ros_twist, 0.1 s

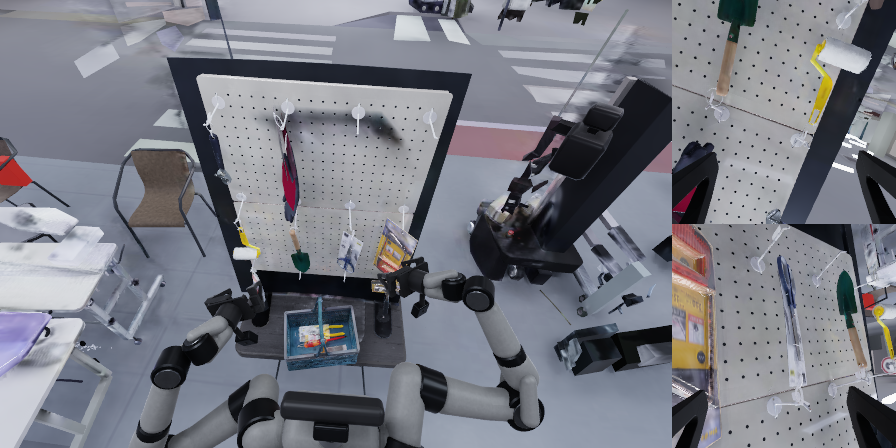R 379 -149 636, 64 53 -55, -59 80 10, 89. L 282 256 647, 93 -3 -36, -11 92 -36, 89. Camera -120 5 1356, 68 2 -73, 6 -100 3

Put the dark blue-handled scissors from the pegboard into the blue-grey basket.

right_twist: {linear: {x: 0.118, y: 0.113, z: -0.041}, angular: {x: -0.21, y: 0.08, z: 0.46}}
right_gripper: {position: 0.046}
left_twist: {linear: {x: 0.000, y: 0.000, z: 0.000}, angular: {x: 0.00, y: 0.00, z: 0.00}}
left_gripper: {position: 0.089}
